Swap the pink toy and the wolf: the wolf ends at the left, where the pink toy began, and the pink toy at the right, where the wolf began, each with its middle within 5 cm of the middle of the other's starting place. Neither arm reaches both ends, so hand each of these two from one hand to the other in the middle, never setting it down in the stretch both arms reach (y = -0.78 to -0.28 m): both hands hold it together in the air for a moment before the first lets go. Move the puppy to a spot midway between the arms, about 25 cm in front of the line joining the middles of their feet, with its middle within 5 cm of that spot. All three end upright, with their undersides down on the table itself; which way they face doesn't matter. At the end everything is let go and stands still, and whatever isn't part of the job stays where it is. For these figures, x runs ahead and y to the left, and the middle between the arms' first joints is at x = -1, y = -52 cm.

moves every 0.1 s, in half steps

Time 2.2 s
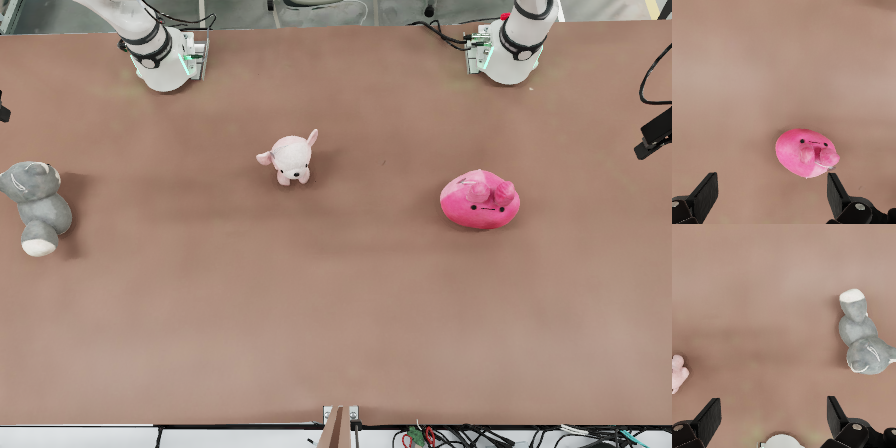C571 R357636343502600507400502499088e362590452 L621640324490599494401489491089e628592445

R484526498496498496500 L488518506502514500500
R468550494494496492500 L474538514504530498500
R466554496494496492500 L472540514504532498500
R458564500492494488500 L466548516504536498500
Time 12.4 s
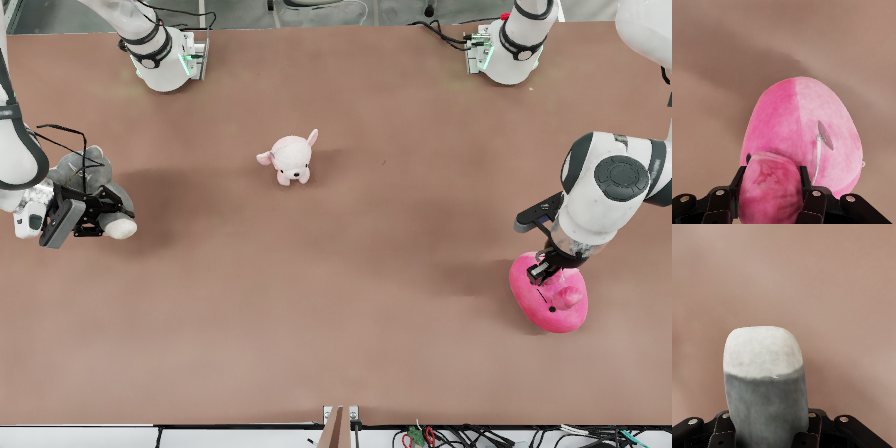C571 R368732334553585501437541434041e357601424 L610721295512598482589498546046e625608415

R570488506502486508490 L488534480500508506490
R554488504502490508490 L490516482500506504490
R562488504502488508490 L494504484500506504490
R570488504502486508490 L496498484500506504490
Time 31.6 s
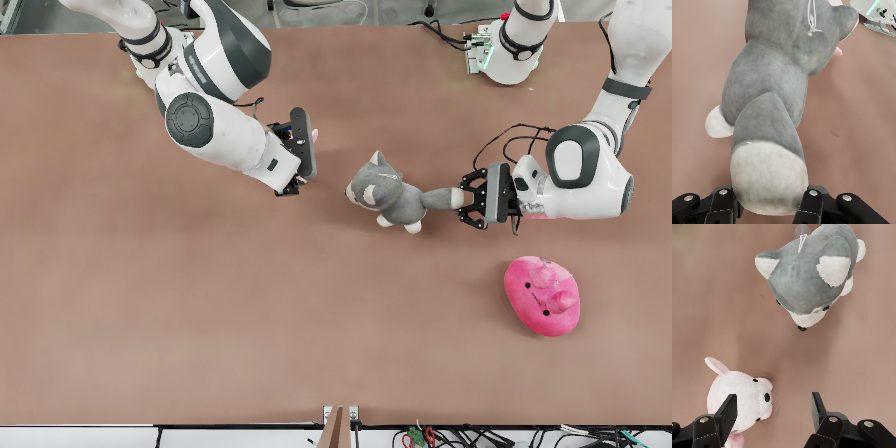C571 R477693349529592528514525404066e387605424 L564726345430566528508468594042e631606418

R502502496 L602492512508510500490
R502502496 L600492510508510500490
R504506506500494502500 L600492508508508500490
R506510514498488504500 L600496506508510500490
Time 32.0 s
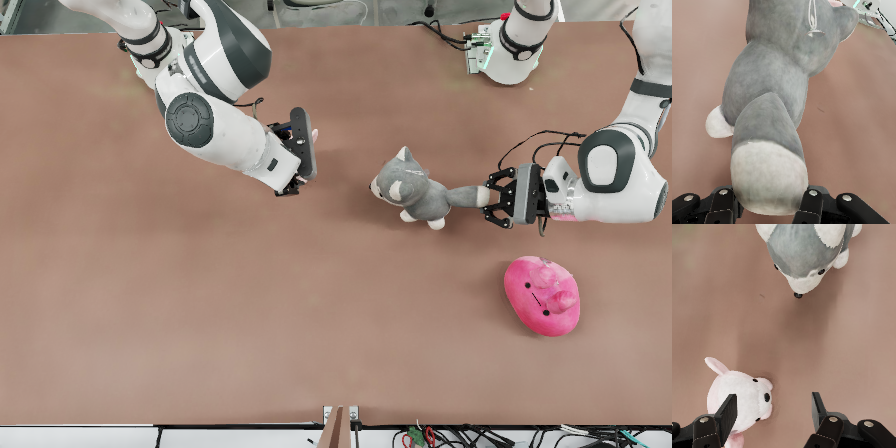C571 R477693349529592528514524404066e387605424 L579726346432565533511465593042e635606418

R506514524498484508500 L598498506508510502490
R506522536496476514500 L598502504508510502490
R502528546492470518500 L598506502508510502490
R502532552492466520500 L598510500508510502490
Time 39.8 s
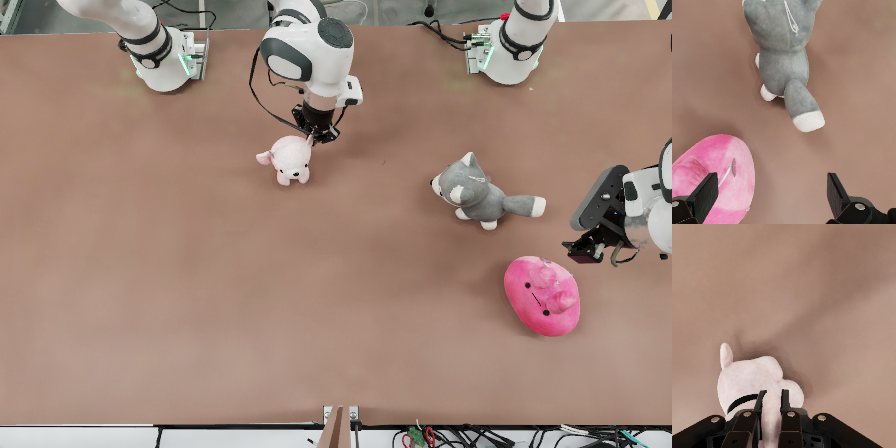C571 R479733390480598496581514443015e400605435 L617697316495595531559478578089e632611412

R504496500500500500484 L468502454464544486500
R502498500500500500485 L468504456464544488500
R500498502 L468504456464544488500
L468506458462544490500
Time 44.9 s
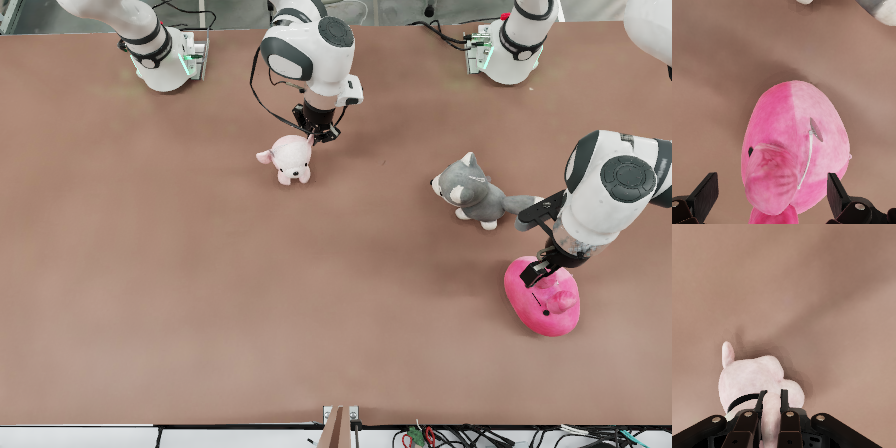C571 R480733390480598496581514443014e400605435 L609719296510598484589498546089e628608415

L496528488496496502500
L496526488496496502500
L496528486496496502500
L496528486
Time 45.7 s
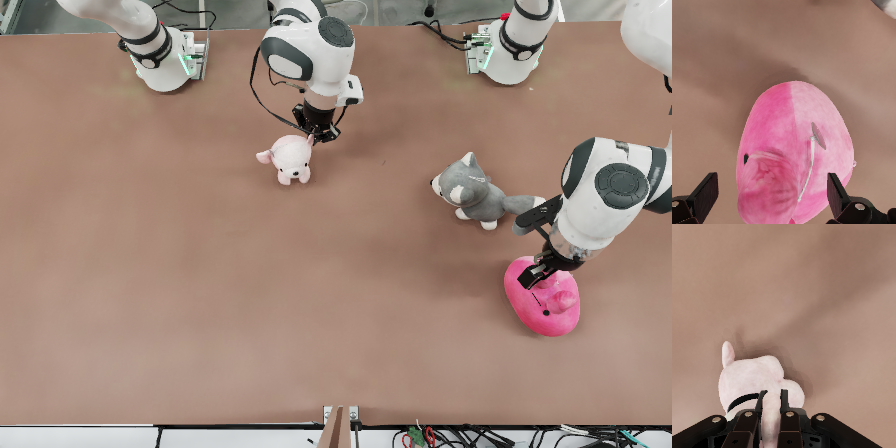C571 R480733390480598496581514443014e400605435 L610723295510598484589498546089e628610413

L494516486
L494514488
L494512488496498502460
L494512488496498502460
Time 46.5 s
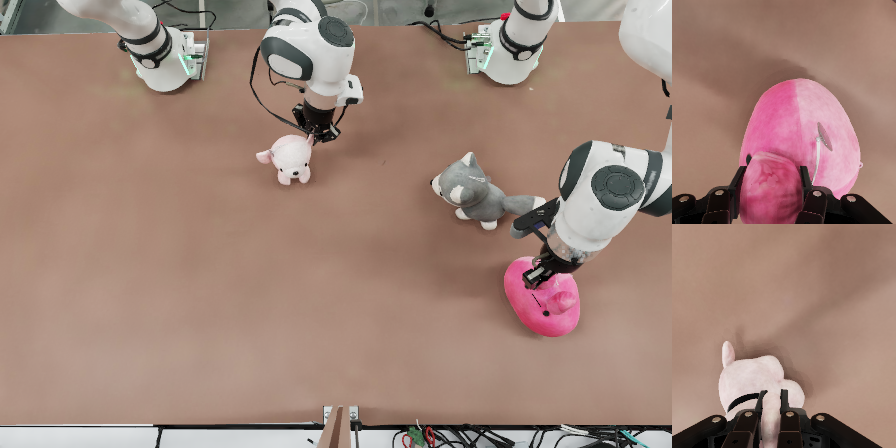C571 R480733390481598496581514443014e400605435 L609724294510598482588500547047e628610412

L500504498500500500460
L500504498500500500460
L500504498
L500504498
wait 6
R500480500 L500482500
R500462500 L500462500
R510434504502504500490 L500430500
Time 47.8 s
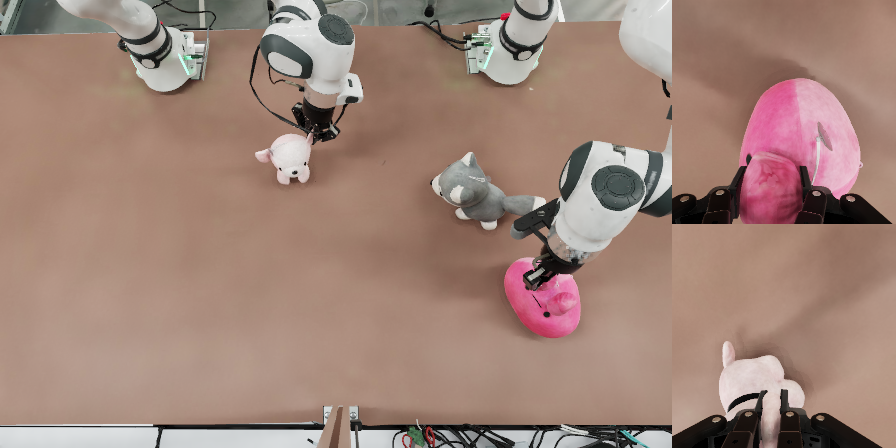C571 R480730390480598496581514443014e399604436 L609724293510598481588500547046e628610412

R520414510502508498490 L500400504
R542422522504518498490 L498378510
R560440534504526496490 L496366518
R574462540504532498490 L494364524
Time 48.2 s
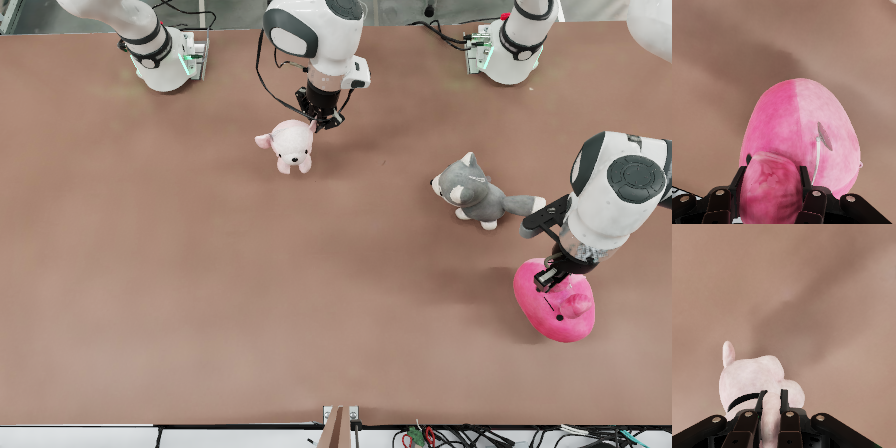C571 R484718392480598495576513437014e398602439 L610711290512597480587499549046e628608415

R566484536506526498490 L494390528504504504490
R572502536508528498490 L492396528506504504490
R578514536508530498490 L490398530506502506490
R586520536510534498490 L488390528506500506490
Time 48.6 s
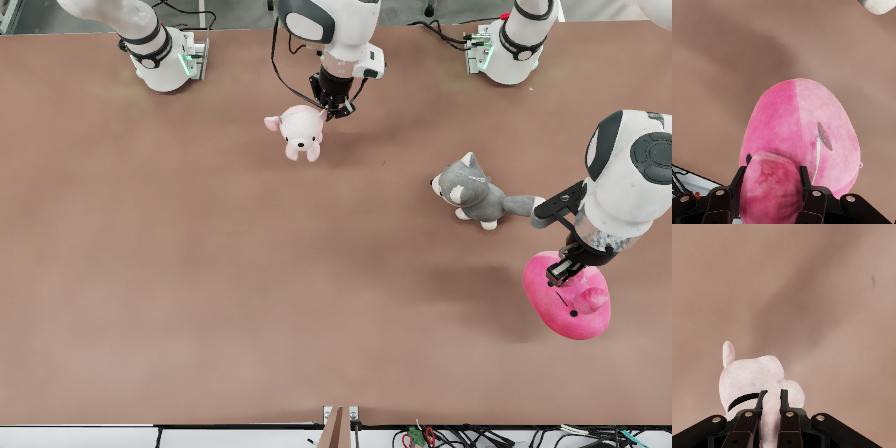C571 R491714397480598497567512426014e401604439 L610698291513597480587499550046e627605419

R576522532510528498490 L488402526506502506490
R580526532510528498490 L482398532506496504490
R582528532508530498490 L476396536506490504490
R588530536508534498490 L468388540506484506490
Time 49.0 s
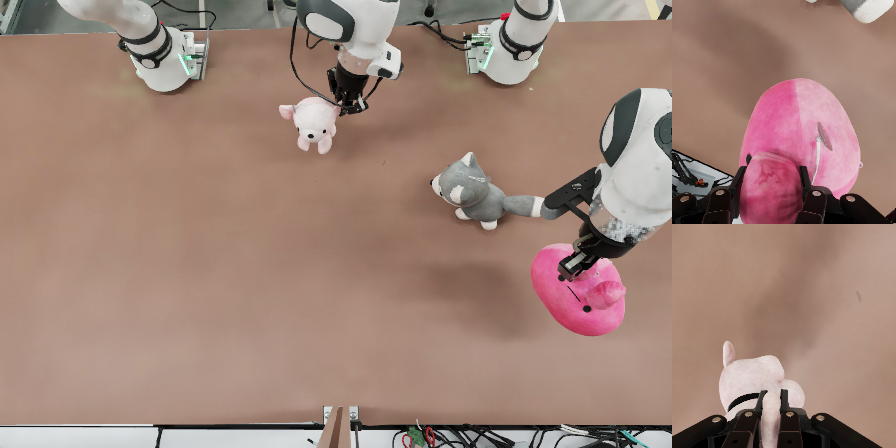C571 R500715401480598500556512418014e407608437 L609686291514597481585499553046e626603421

R576528532508528498490 L468404538504484506490
R570546530508524498490 L456406544504474506490
R566562526508524498490 L448410550504464506490
R550574516508518500490 L438420556504454506490
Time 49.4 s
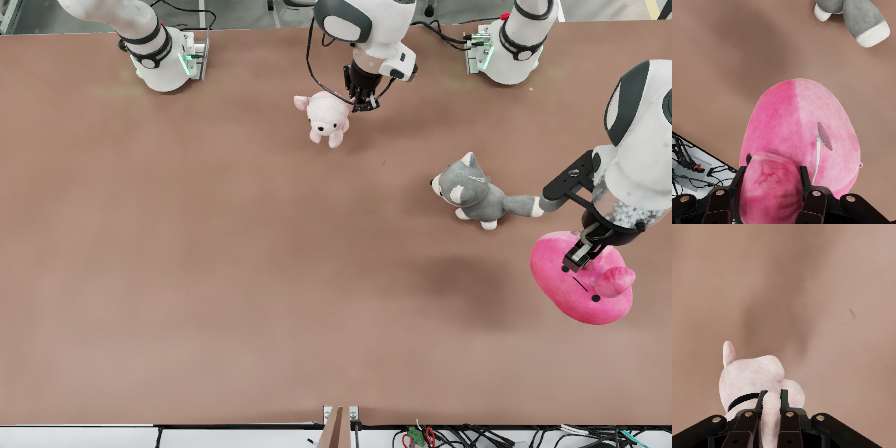C571 R508719405481598503546512412014e412613435 L604675294515597483576500565046e624602423

R538582510508512500490 L432428556504450504490
R530576504506506498490 L434444558504448504490
R526566500506504496490 L440456556502446502490
R524552498504504496490 L446468552502446500490
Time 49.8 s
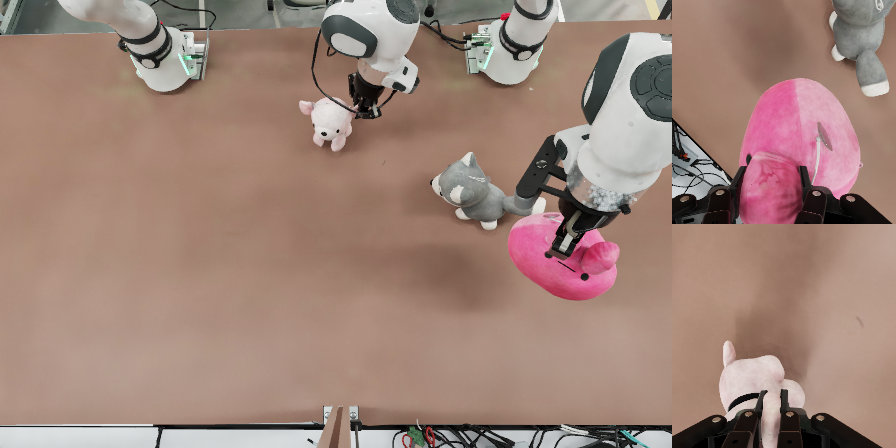C571 R509728406480598505543514411014e416618433 L594669301517598488554501584046e620602423

R522542498 L450474550502446500490
R522532500 L450478546504446500490
R522526500 L450480544504446500490
R522522500 L448480542504446498490
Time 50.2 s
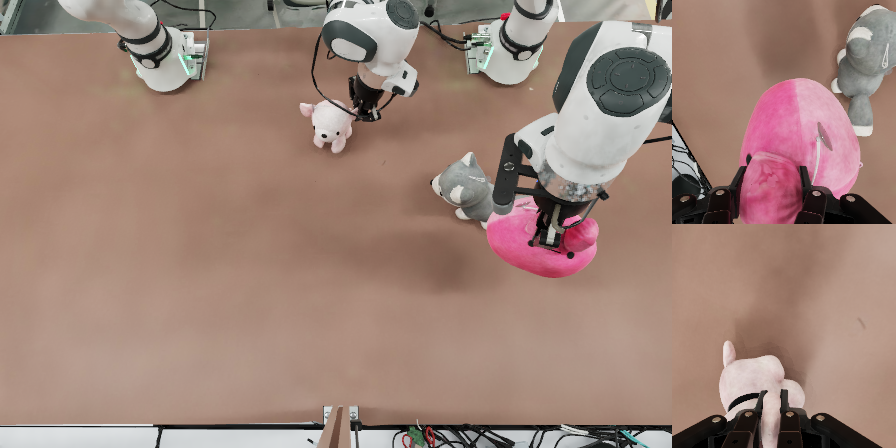C571 R509729406480598506542514411014e416619433 L586669306519598493531501595046e617603423

R520522500 L446482542502446498490
R518520500 L446480542502446500490
R514516502 L446480542502448500490
R508508502502500498540 L448478544504448500490
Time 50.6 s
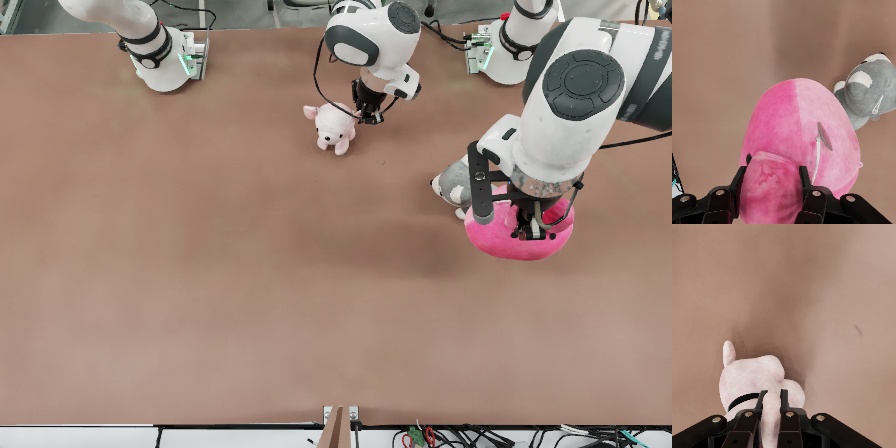C571 R512732406481598506542514410014e418621433 L577669311521598499499502600046e613605420

R504500502502500498540 L446478546504446502490
R500496502502500500540 L442478546504446502490
R498496500500500500540 L438480548504446504490
R498478498500498500527 L436480550506446506490
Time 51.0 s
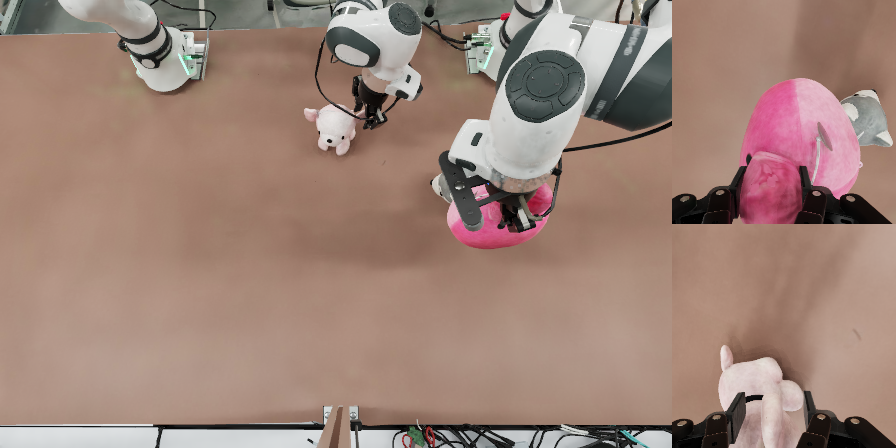C571 R513732406482598507542514410058e419621433 L569669315523597503471503596046e609608418

R502462498500498502513 L436480550506446508490
R504438498 L436478550506446508490
R504420498 L436478550506446508490
R500408496502500500500 L436478552506446506490
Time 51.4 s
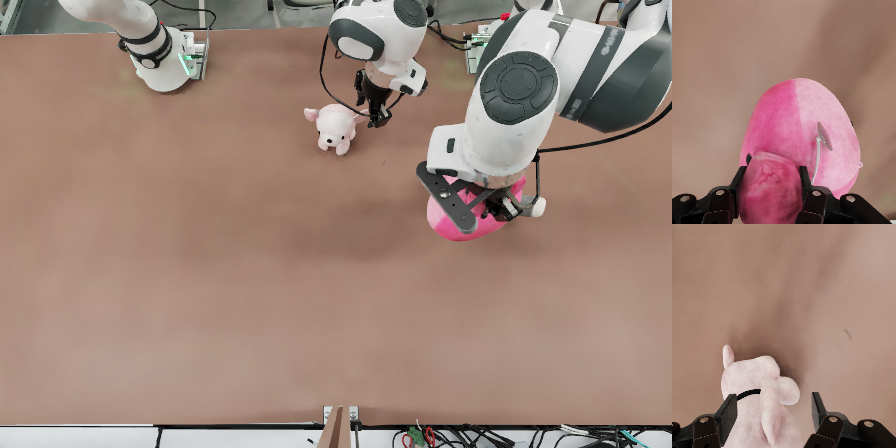C571 R515726405482598507541513410066e418621433 L561669320520598509444504583046e606610417

R496404494502502498500 L434476554506446506490
R484406488504508494500 L434476554506448506490
R472410482504514490500 L434476554506448508490
R458414474504520488500 L436476554506448508490
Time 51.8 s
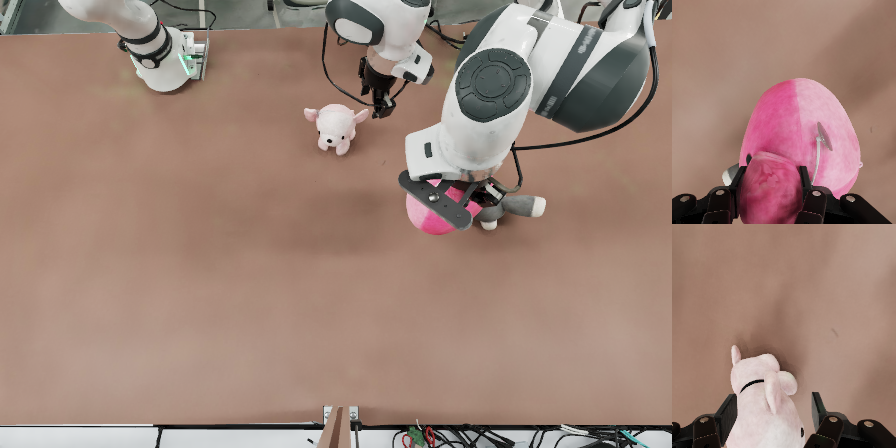C571 R517713403488599509537513408066e415617434 L552670325516598513423504564046e603612416

R448418470504526486500 L438476554506446508490
R440424472502528484523 L440476554508446506490
R438428474500532482523 L438474556508446506490
R436432476500534482522 L438474556508448506490
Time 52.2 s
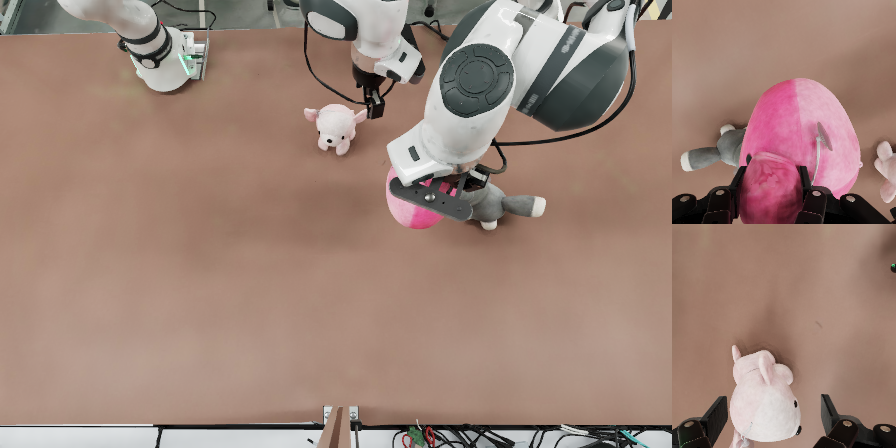C571 R513701396499599512525512404084e407609435 L543670330511598517408503538046e600613416

R434434478498534482509 L436474556506448506490
R432436478496534480500 L438476556506448506490
R432436478496536480500 L436476554504448508490
R430438478494536480500 L436476552504448508490
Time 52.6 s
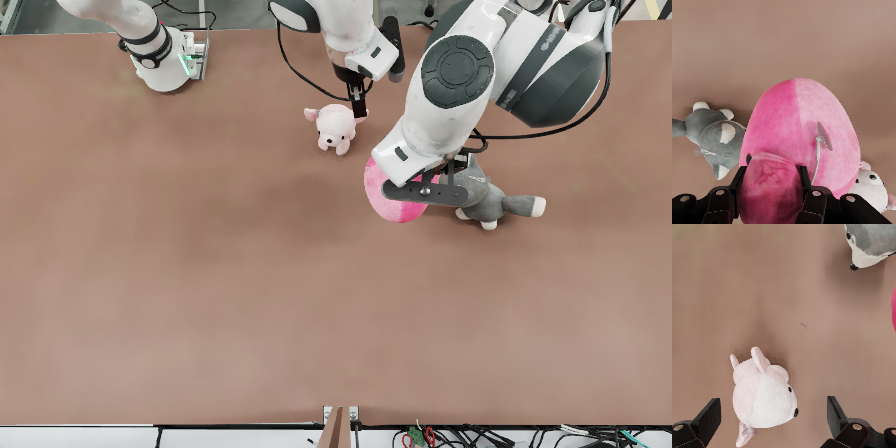C571 R508691391512599512509510401088e397601439 L534670335505598519401503511046e598613417

R428440476494538482500 L440478554504448508490
R428440474492538482500 L442482558504446506490
R428442474492538482500 L444482562504446506490
R428442472490538482500 L448480564504446506490
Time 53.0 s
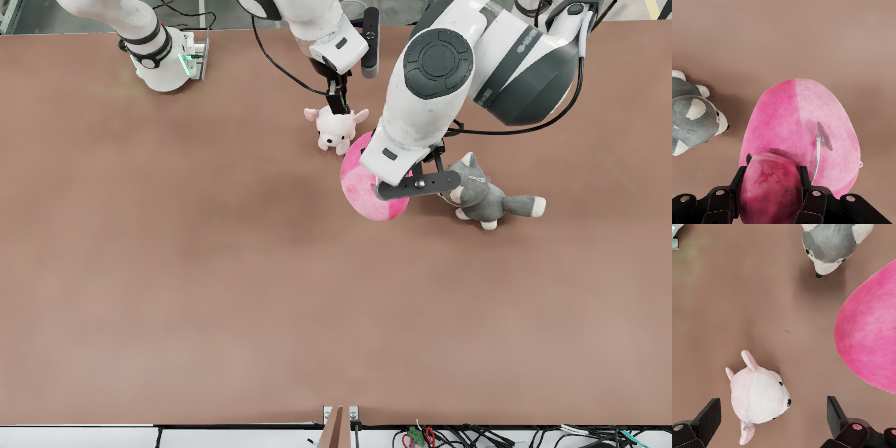C571 R503680385525597506493508401088e388595446 L524671338499598518402502482046e597612419

R428444472490538482500 L450478568504448506490
R428444474488538482500 L452478568504448506490
R428444474488538482500 L454480568504448506490
R428446474488538482500 L454482568504446506490
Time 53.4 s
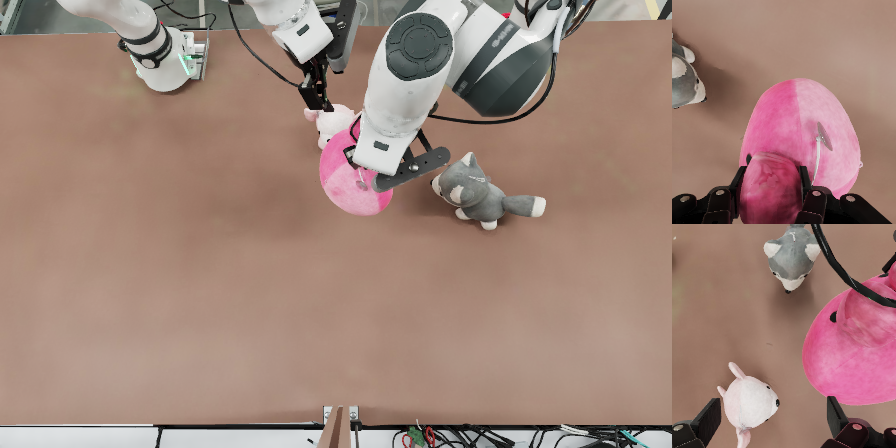C571 R497670379536593496475506403088e380591454 L515672343493598516411501455046e596610422

R428446474488538482500 L454484568504446506490
R430448474486538484500 L456486568504448506490
R434454478486534486500 L462486564504452506490
R442466486488528490500 L474484558506462506490
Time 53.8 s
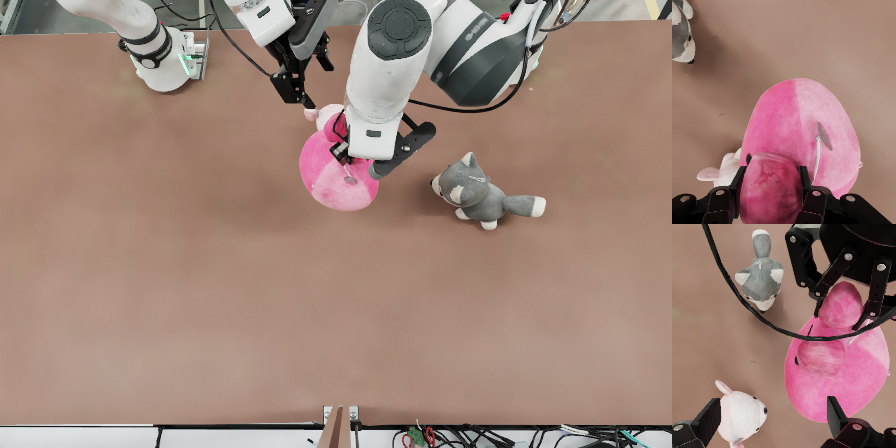C571 R491661373543589484460503409088e374589461 L506674348489599513426501433046e596607426

R448474490490524492500 L482482552506470508490
R452480492492520494500 L488480548506476508490
R456484492492518494500 L492478544504478506490
R460488494492516496500 L494476544504482506490
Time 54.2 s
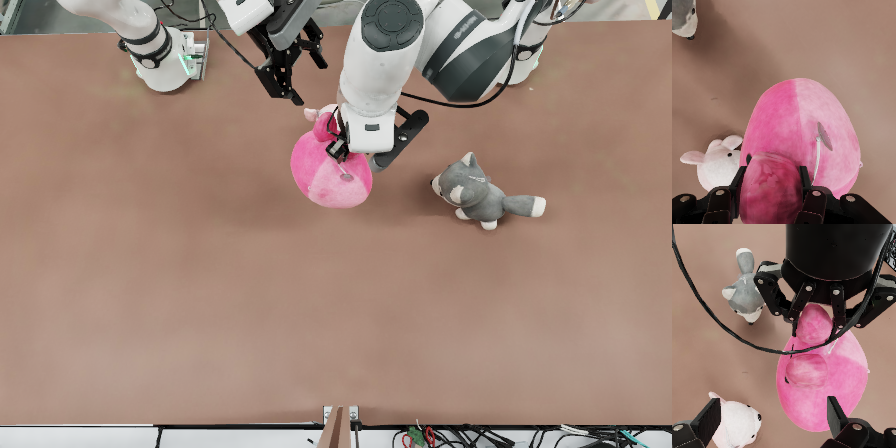C571 R488657371545586477452503412088e371589466 L503675350487598512436500423046e596606428

R462490496494514498500 L494476542504486506490
R464492498494512498500 L494476540504488506490
R464492498494512498500 L496476540504488506490
R464494496492512498500 L496476538504488506490
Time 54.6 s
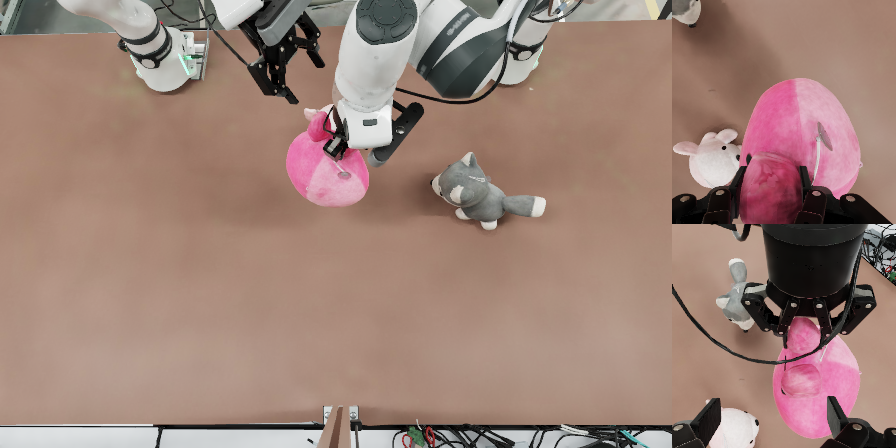C571 R487654369547585474448503415088e370589467 L501675351486598510441500419046e595606429

R464496498494512500500 L500476538504492506490
R466500502494508502500 L504474536504496506490
R470504504496506504500 L506474534504498506490
R472506506496504504500 L508472532504498506490
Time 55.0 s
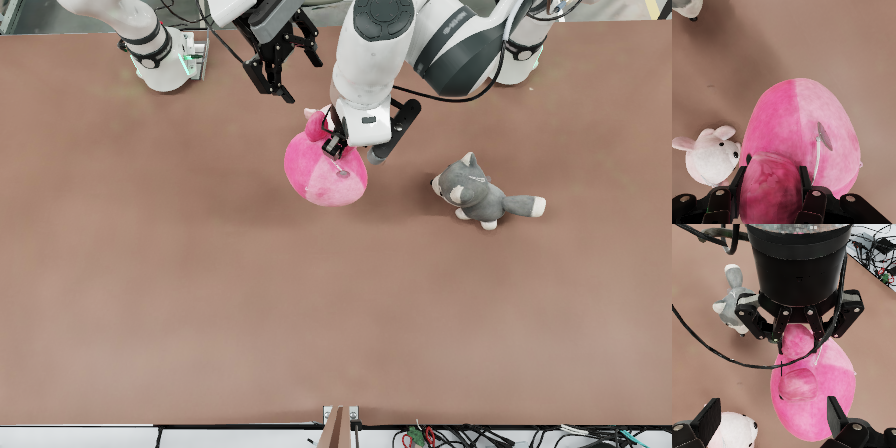C571 R486653369547584472446503416088e369589469 L500675352485598510444500417046e596605430

R474508506496504504500 L508472532506500506490
R474508506496504504500 L508474528504500506490
R474508506496504504500 L508480522
R476506506496504504500 L506490514
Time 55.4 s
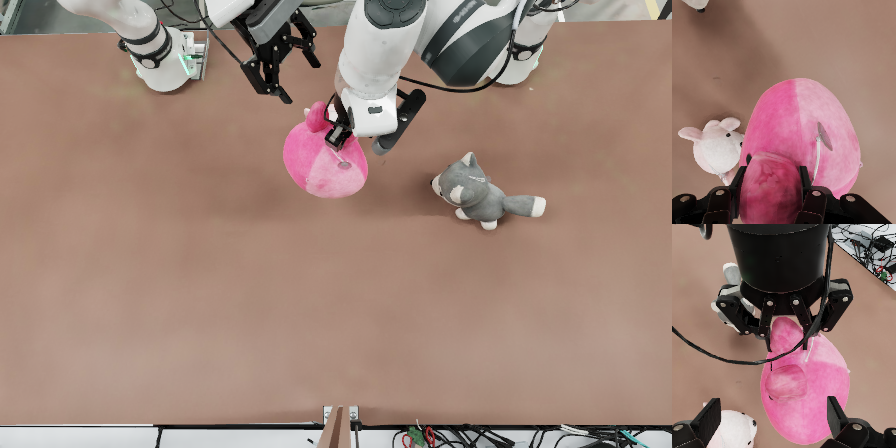C571 R484653369547584472445503416088e369589469 L501672355483598511445500417046e597603432

R482504504496502504500 L504498506
R490502504 L498504498
L496506494
L494504492
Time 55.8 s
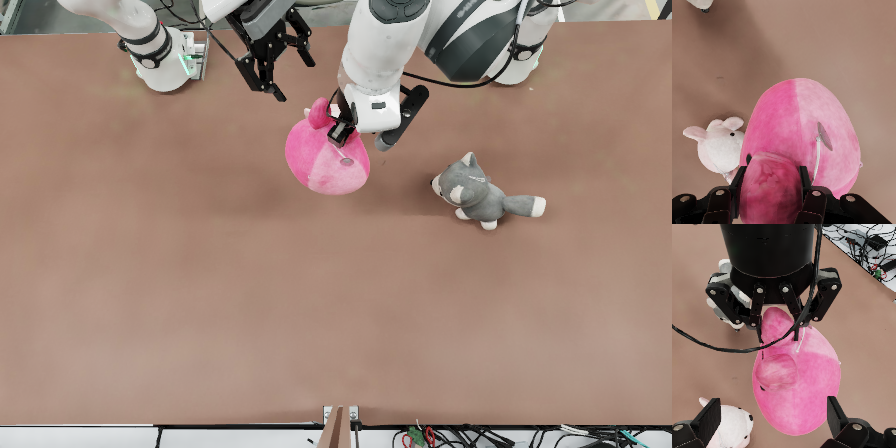C571 R482654370545584470444500417088e367589472 L502672357483598512445500417046e599602434

R504500494 L494502492
R504500494 L494502494
R504500494 L494502494
R506500496 L494502494
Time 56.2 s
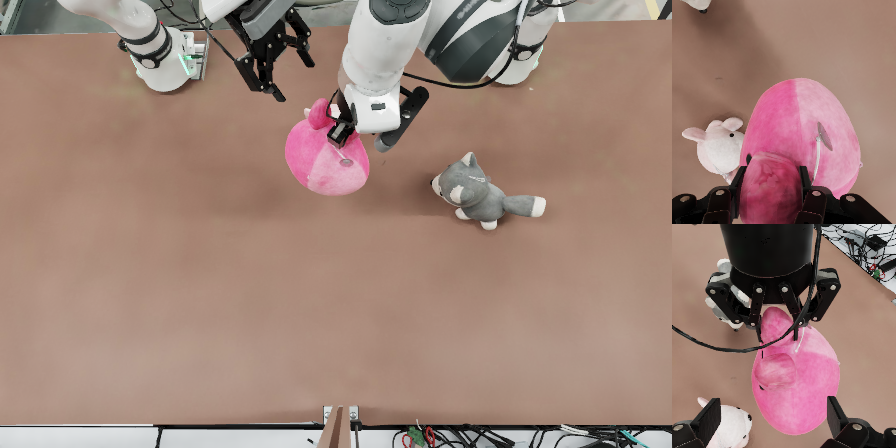C571 R481654370545584470444500417088e367589472 L502672357483598511444500417046e599602434

R506500496 L494500496
R506500496 L494498496
R506500496 L496496496
R506500496 L496496498
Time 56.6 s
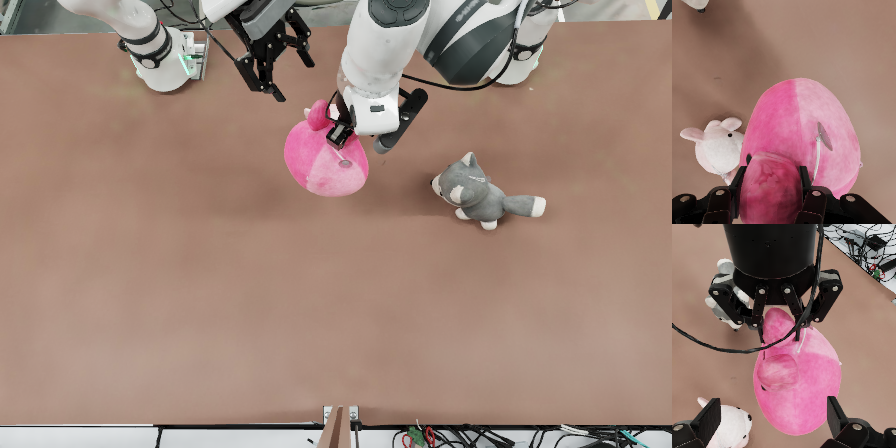C571 R481654370545584470444500417088e367589472 L501672356482598511444500417046e598602433

R506500496
R506500498
R506500498
R504500498
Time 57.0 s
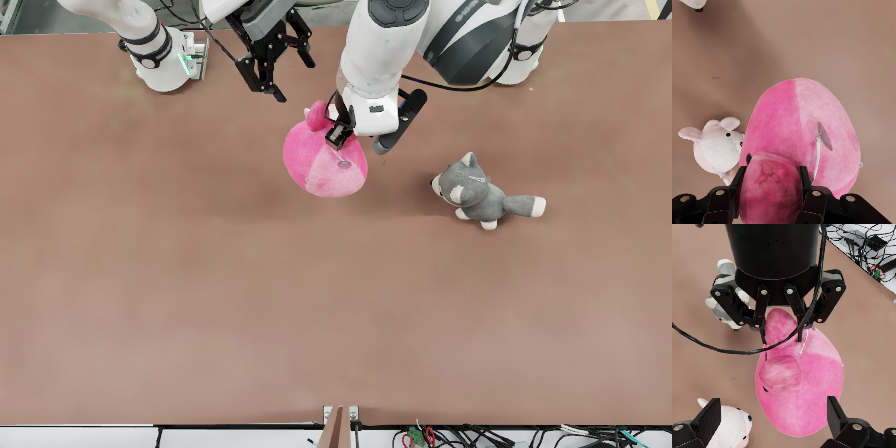C571 R482654369545584470444500417088e368589472 L501672356482598511444499417046e598603433

L502500504
L502500504
hold
hold
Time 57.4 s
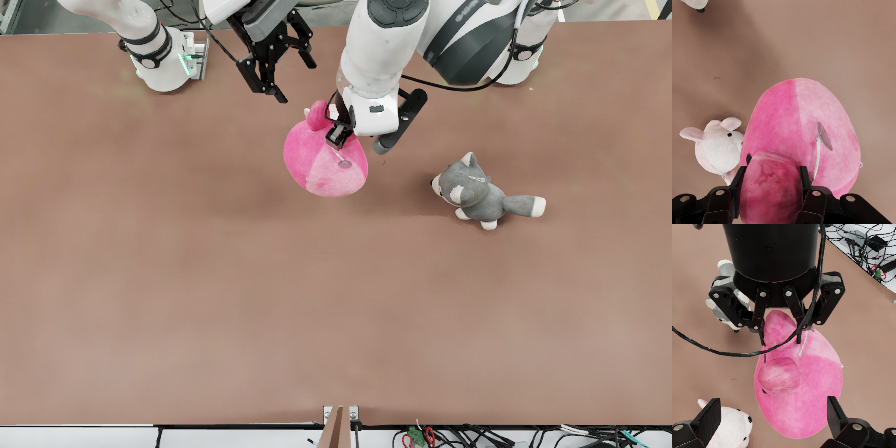C571 R482654369545584470444500417088e368589471 L501672356482598512444500417046e598603433

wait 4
R506514498
R514528492
R526550484498498500500
R534564478
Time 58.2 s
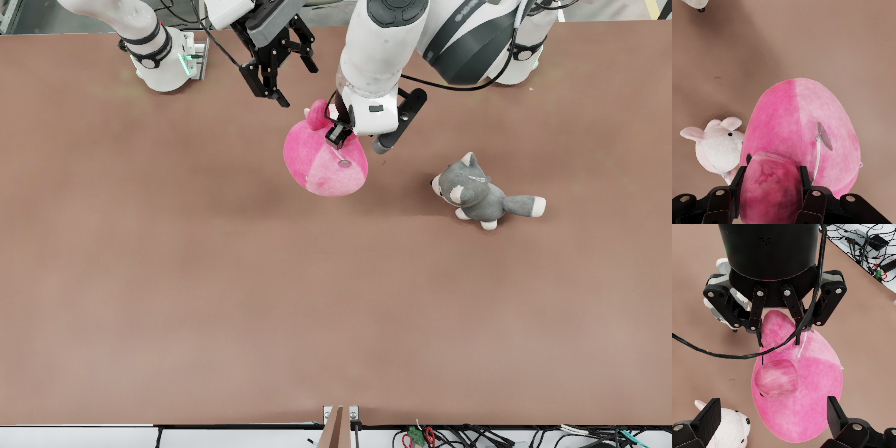C571 R484657368545584470445500417088e369589469 L501672356482598512444500417046e598603433

R536568478
R532562482
R526550486498498498500
R522536490
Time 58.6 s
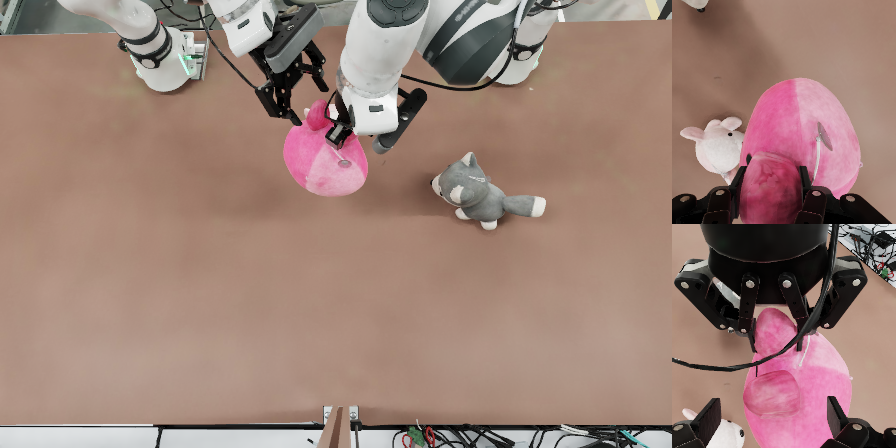C571 R488665365545584470445499416088e373589463 L501672356482598512444500417046e598603433

R518526492
R514520496
R514518496
R514518496
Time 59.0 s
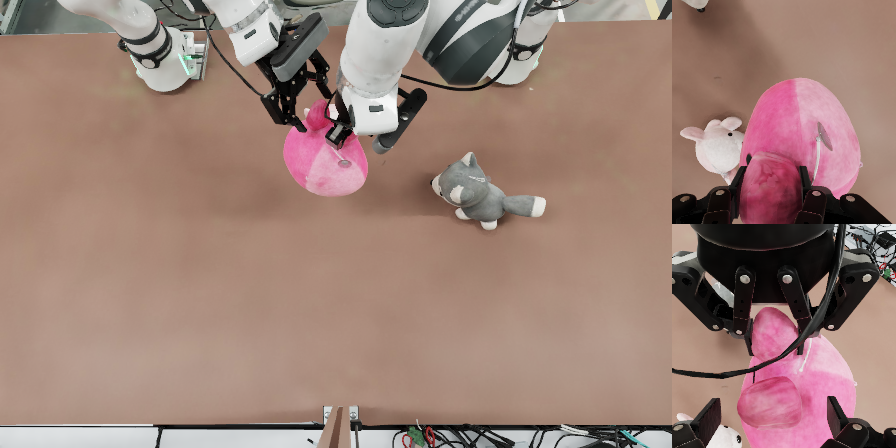C571 R490669363545584470446499416088e375590460 L501672356482598512444500417046e598603433

R514518496
R514518494
R512514496
R510508498
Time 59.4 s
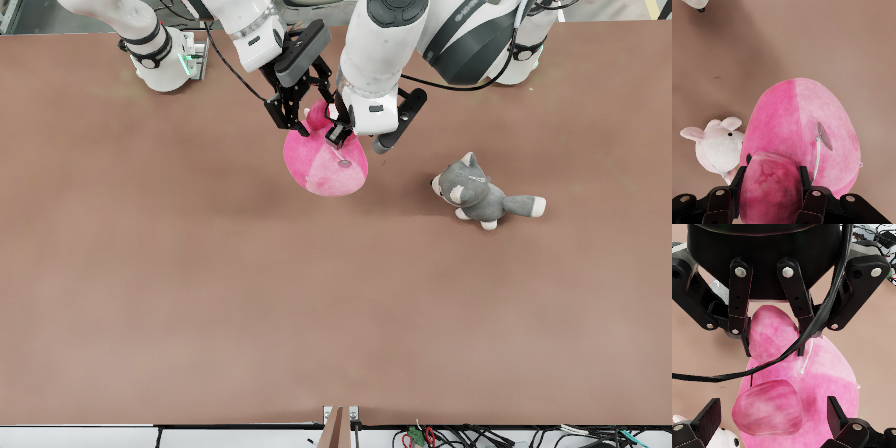C571 R490672363545584470446499416088e376590459 L501672356482598512444500417046e598603433

R508502500
R508500500
R508498500
R506500500
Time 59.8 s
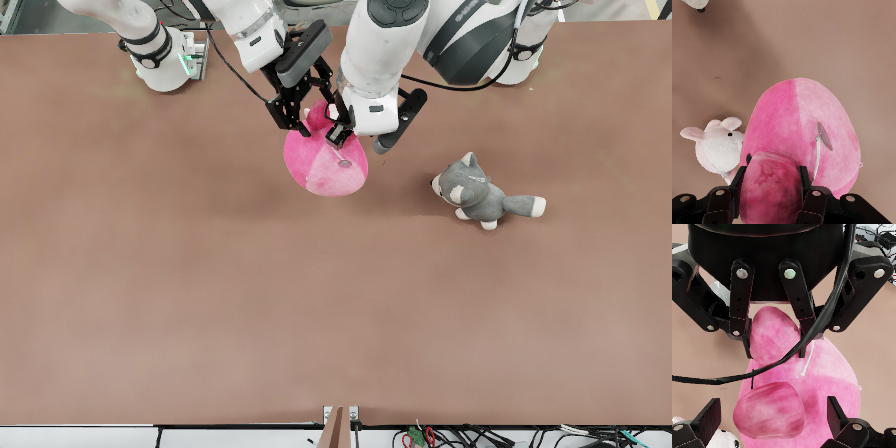C571 R491671363546584470446499416088e376590458 L501672356482598512444500417046e598603433

hold
hold
hold
hold
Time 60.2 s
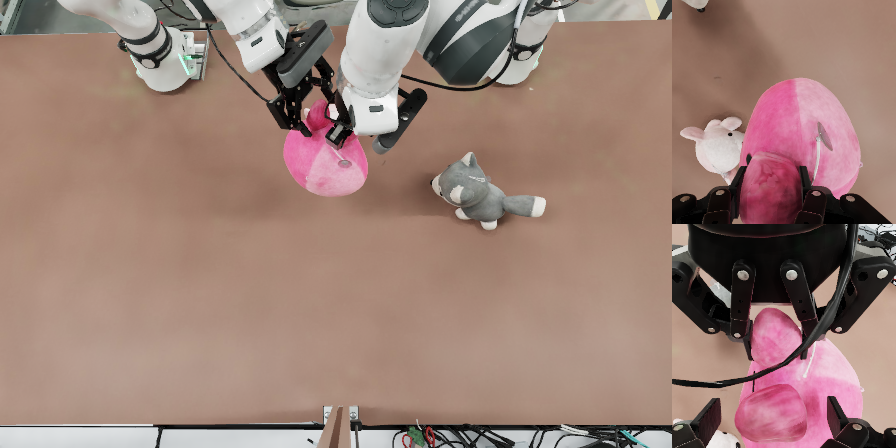C571 R492672363546583470446499416088e376590458 L501672356482598512444500417046e598603433

R498500500498500502460
R498500500498500502460
R498500500500500500460
R498500500500500500460
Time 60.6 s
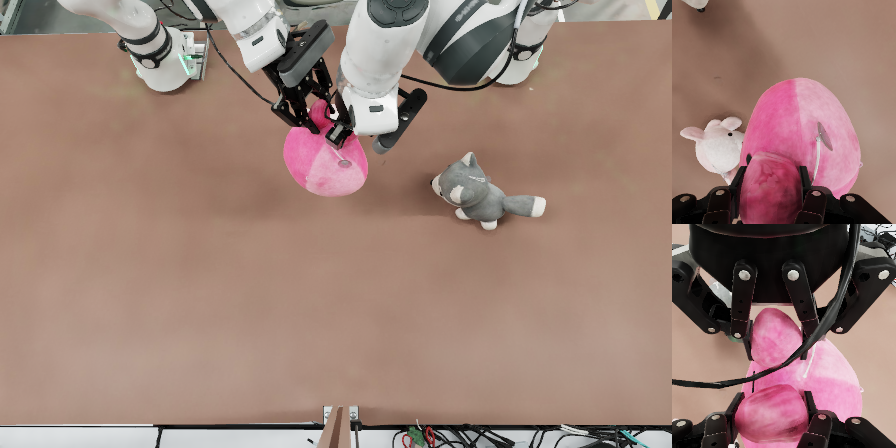C571 R492672363546583469446498416052e376590458 L501672356482598512444500417046e598603433

R498498500500500500460
R498500500500500500460
R498500500500500500460
R498500500500500500460
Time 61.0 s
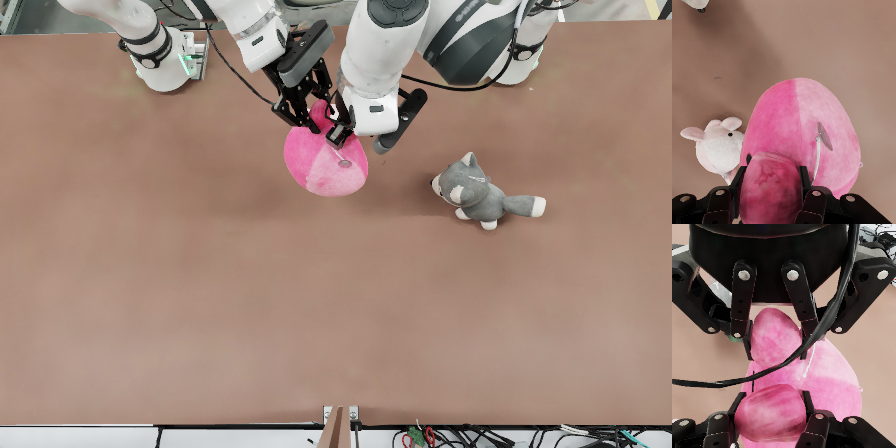C571 R492672363546583469446498416050e376590458 L501672356483598512444500417046e598603433

hold
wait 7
L500500500500500500540
L500500500500500500540
L500500500500500500540
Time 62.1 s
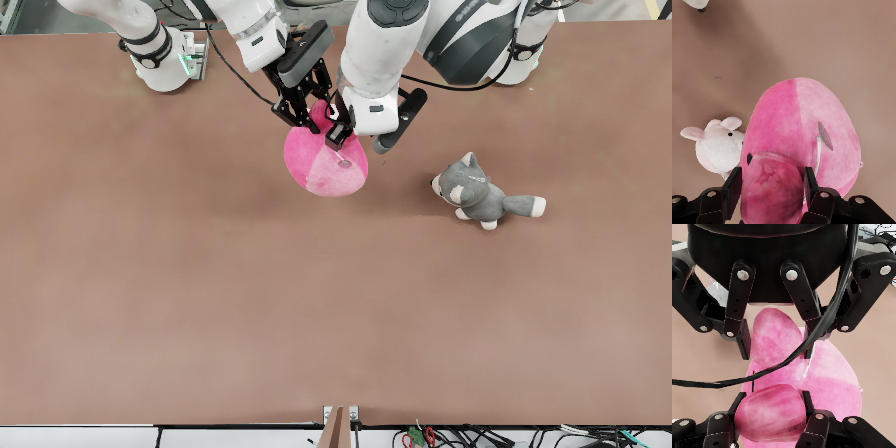C571 R491672362545583469446498416050e376590458 L501672356482598512444500417061e598603433

L500500500500500500534
R494500504 L506484496500500498522
R488502504 L510466494500500498509
R462506504 L516438494
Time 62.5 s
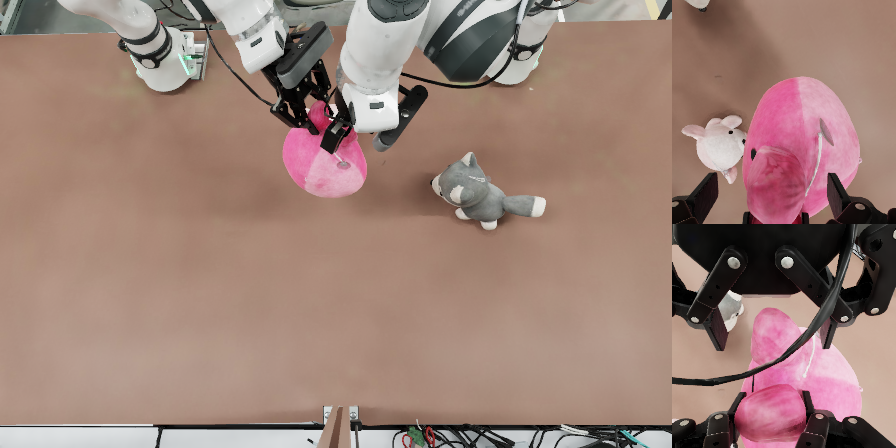C571 R491672362545584469445499416050e376590458 L501669356482598512444500417089e598603433

R438510502500496500490 L522418492
R414510502 L526408492
R424502504 L522430494
R416498508496496500490 L532436504
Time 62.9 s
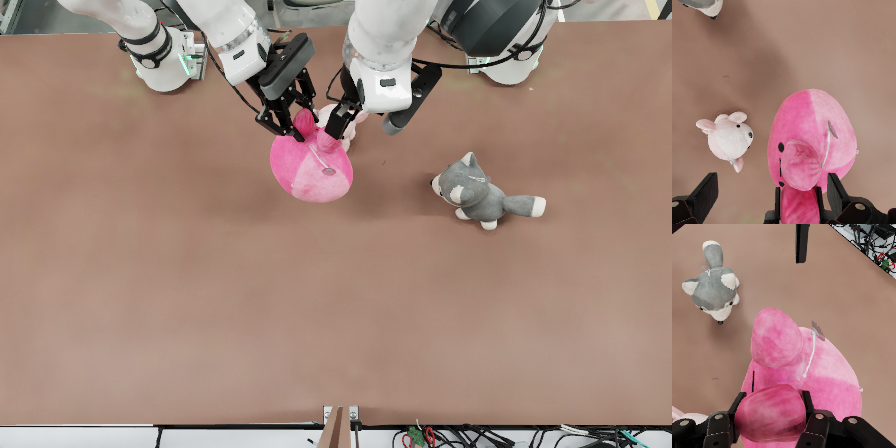C571 R482676361545584471446499416050e374589460 L504656355482598512444500417089e599602433

R412498512496496498490 L540440516
R402502512496494498490 L548434526
R420498512 L542448522
R418500514 L544456530
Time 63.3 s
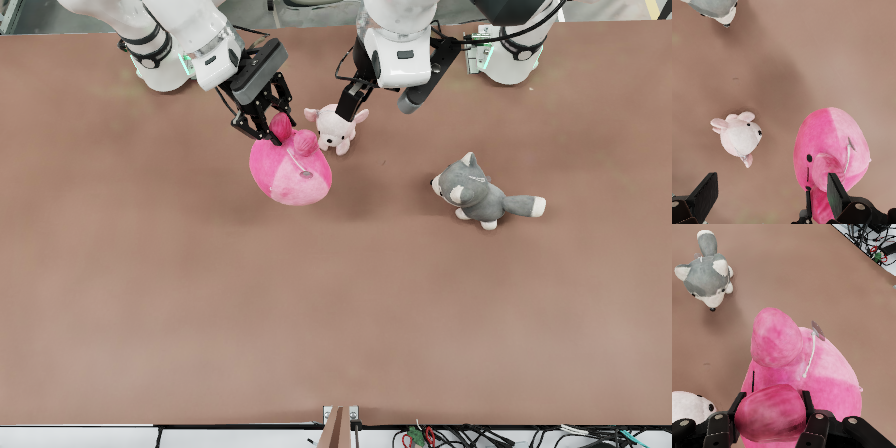C571 R471677360545584471447499415050e370589465 L509647358483598511444500417089e601600435

R416500516498494498490 L546466536
R408504516498494498490 L550472544
R400506516498494498490 L542486538
R398506518500492498490 L532496528
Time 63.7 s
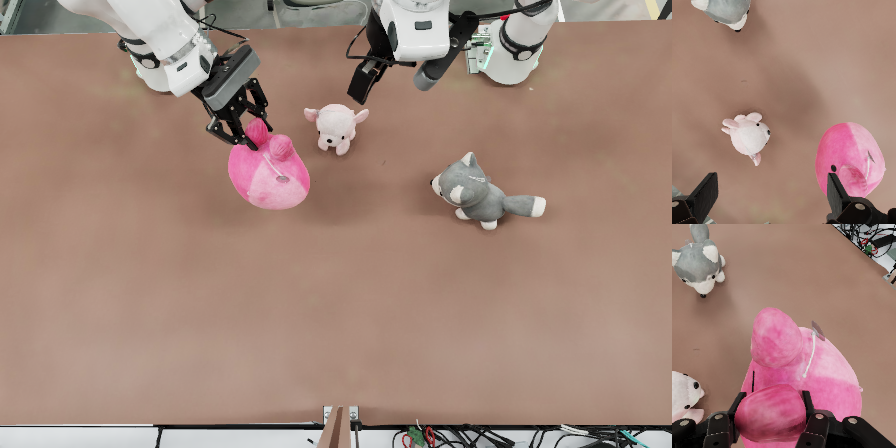C571 R458680358545584470448498415050e366589469 L513641362483598510444499417089e605597439

R400504522500492496490 L522506520
R402504526502492496490 L514512514
R402504526502492496490 L510514510
R406504528502492496490 L508512508
